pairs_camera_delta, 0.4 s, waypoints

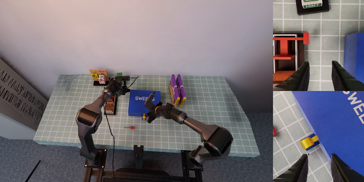R 84 137 976, -32 18 93, 54 -77 34, 28. L -111 10 1077, 3 20 98, 100 1 -4, 27. Camera 1053, -2 -50 -86

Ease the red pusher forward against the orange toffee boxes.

R: position x=-63 y=+56 z=+13 rotation rx=-5.5 ry=-5.0 rz=-18.0 grip=+1 | L: position x=-27 y=-23 z=+17 rotation rx=-3.2 ry=-0.7 rz=-0.2 grip=-1
